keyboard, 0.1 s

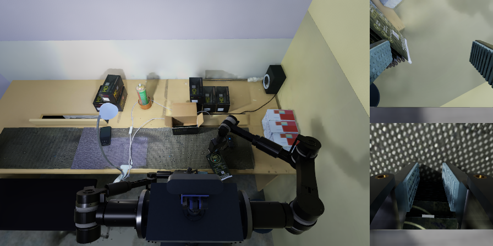R 180 1277 563, -3 100 9, 91 -1 42, 27. L 117 1193 367, 100 -9 -5, -10 -83 -54, 82. Camera 1300, -1 85 53, 100 2 0

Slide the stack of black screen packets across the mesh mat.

L> d1 f5 s1 k4 q1 z2
